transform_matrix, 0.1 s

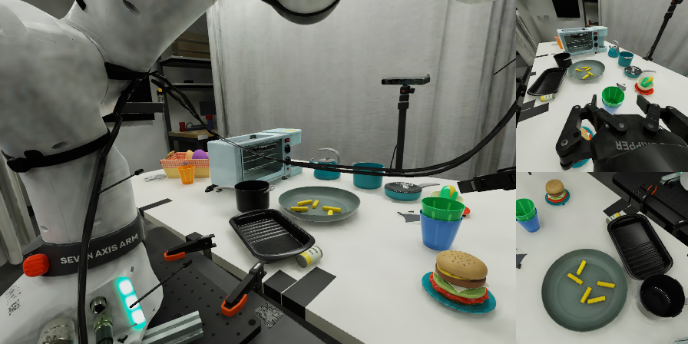R 549 -353 168, 42 79 -45, 88 -47 0, 88. Camera -58 -390 337, 67 70 -26, 71 -70 -6
matrix: 0.207 0.883 0.422 0.549 0.395 -0.470 0.789 -0.353 0.895 0.003 -0.446 0.168; gripper: 0.088

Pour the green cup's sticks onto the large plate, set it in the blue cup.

matrix: 0.206 0.882 0.424 0.549 0.392 -0.472 0.790 -0.354 0.897 0.004 -0.443 0.167
